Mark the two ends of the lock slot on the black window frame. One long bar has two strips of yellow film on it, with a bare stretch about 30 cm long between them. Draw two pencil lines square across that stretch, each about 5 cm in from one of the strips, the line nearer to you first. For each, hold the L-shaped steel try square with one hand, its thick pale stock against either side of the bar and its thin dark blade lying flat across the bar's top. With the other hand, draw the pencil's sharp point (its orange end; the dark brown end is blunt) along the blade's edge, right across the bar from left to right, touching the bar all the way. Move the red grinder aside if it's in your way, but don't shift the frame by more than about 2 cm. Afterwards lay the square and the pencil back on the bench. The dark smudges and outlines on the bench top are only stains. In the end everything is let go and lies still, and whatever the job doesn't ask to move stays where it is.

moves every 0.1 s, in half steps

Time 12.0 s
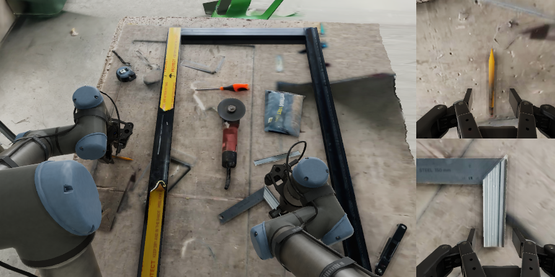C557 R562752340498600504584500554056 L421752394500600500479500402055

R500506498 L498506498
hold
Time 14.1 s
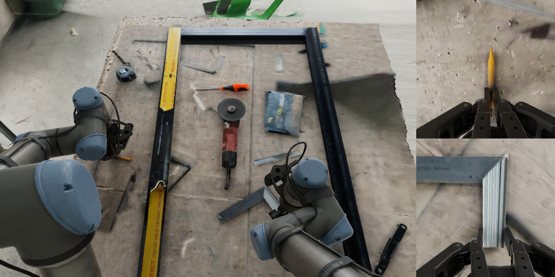C557 R562752340498600504584500554032 L421753393500600500479500402007

L500468500500498500493
R500484500 L502430502499486496493
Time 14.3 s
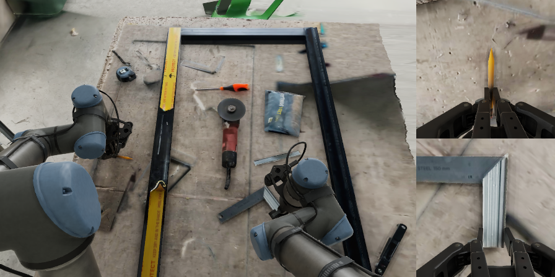C557 R562752340498600504584500554032 L421751393500600500479500402007

R500468500 L507404503499474494493
R491426504 L513404502497448486493
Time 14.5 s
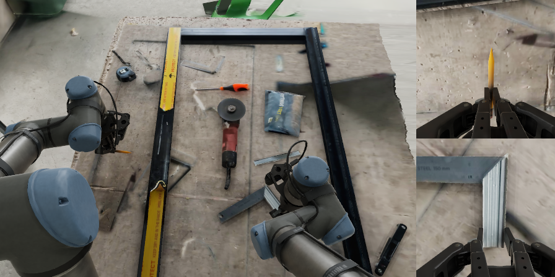C557 R562749340498600503584500554032 L422740393503600499490499400007

R483398505500502502490 L516426499494430481493
R445384510500510502490 L520458498487408474493
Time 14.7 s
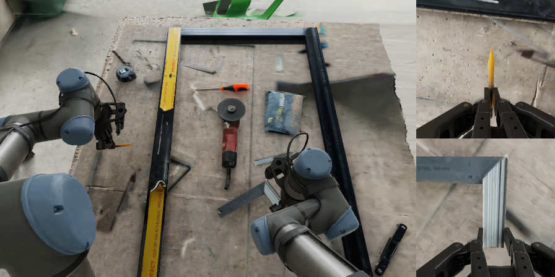C557 R561741340498600503584500554032 L423736393508600499507498400007

R415394512500516502490 L524474498483400473493
R375430517502524500490 L526486497477394474493
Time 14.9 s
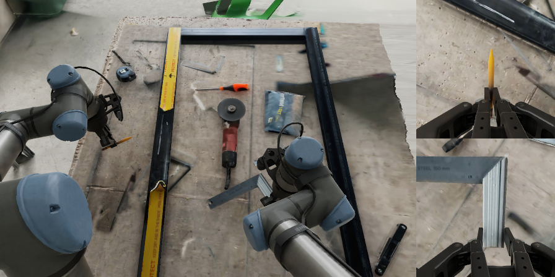C557 R551730341498600503588501548032 L426732392520598497545488412007

R361460520502528500490 L526490495473396475493
R349488520500530500490 L524488498467398474493
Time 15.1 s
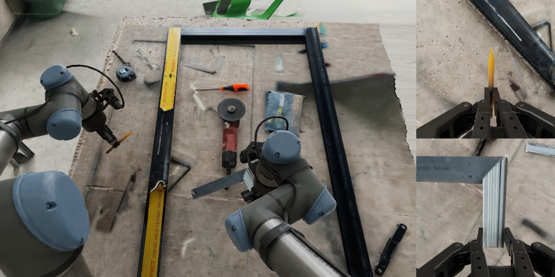C557 R538727343498600504592500539032 L428731392529596497570476433007

R349496520500528500490 L524490498463400474493
R347500520500528500490 L524492498457402475493
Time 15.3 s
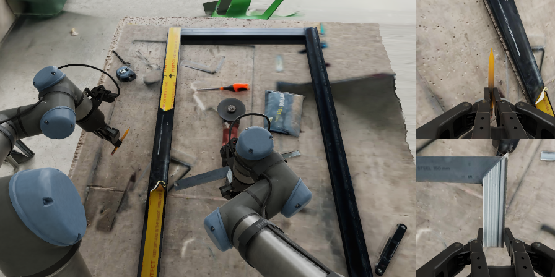C557 R524727345499600504595500531032 L431730392538592496585463462007

R347500520500530500490 L524492498453404476493
R347498520500530500490 L524492498449406475493
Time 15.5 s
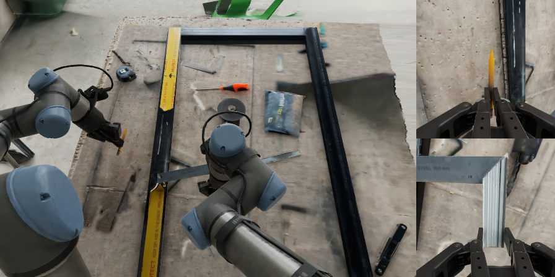C557 R513727346499600504597500524032 L432730391544589495588455487007

R349500520500530500490 L524490498445408476493
R353506519502528500490 L524490496439412477493
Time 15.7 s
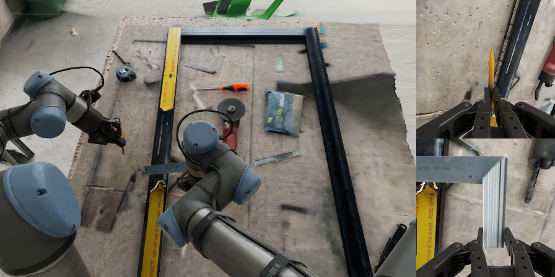C557 R499727348500600504599500514032 L435729391553585495583449521007

R357512518500528500490 L524490498435414477493
R389540514500520500490 L524492498431416476493
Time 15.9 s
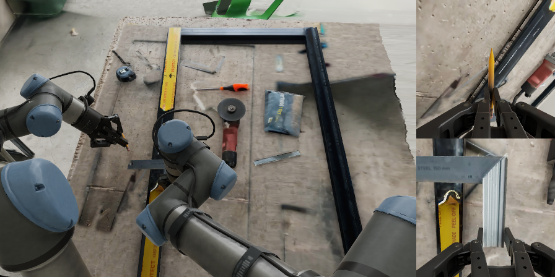C557 R483729350500600504600499504032 L437727390563578494564453561007

R421566511500514500490 L524492498429420477493
R462570505500506502490 L524490496423424478493
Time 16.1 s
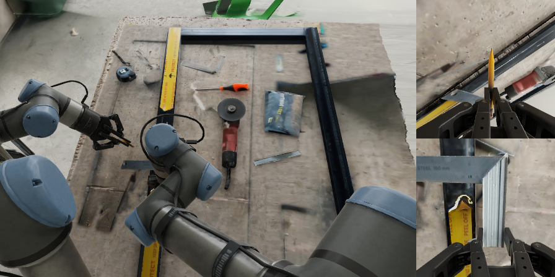C557 R478733351501600504600499500032 L439727390568573494548462579007

R480552504 L524490498419428478493
R496524501 L522492498421436480493
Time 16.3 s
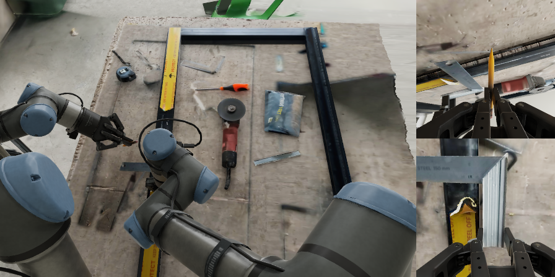C557 R476739351500600504600500499032 L442725390577564492520488597007

R500510500 L520492498425444481493
L514494497447462487493
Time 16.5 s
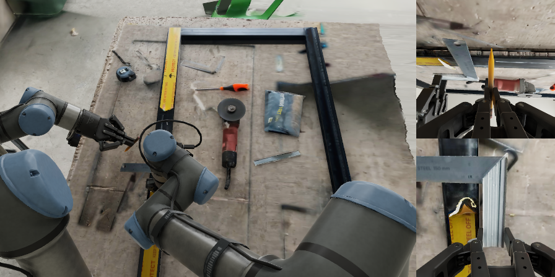C557 R476740351500600504600500499032 L444724389581558492503510599007

L508496501464474492493
L504500501485490497493
